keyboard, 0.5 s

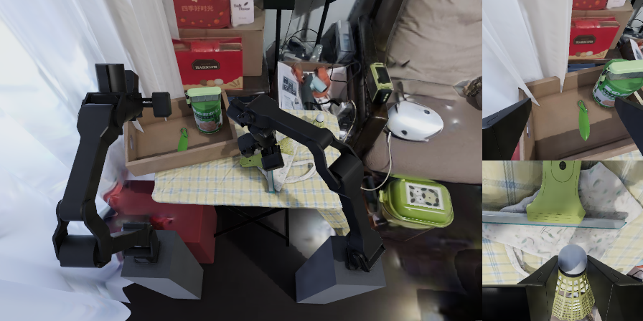R 95 796 506, 30 93 21, -18 -16 97, 24. L -276 608 542, 2 64 76, 100 -2 -1, 85. Camera 887, -1 87 50, 100 1 0

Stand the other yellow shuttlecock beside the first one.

R> d30 r9 w42 i15 e23 j24 x5
